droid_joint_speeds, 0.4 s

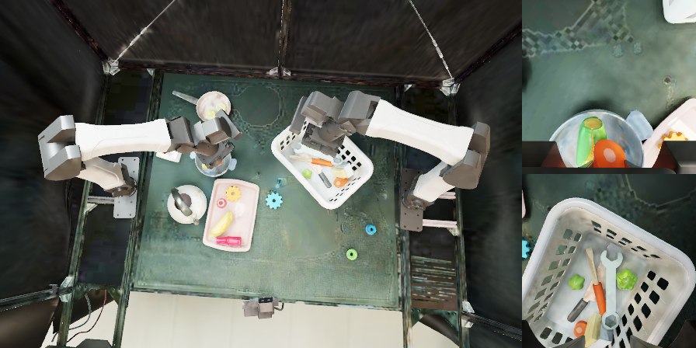R joints -19 99 89 -69 -1 -5, 125 -168 156, 7 19 -98, 95 -31 0, 50. L joints 17 89 57 -39 0 -20, 88 177 68, 12 -32 -94, -78 -62 11, 29. Camera -155 15 1030, 21 1 -98, 4 -100 0

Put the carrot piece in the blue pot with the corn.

[0.00, 0.00, 0.00, 0.00, 0.00, 0.00, 0.33, 0.00, 0.11, 0.02, -0.01, 0.02, 0.00, 0.81]
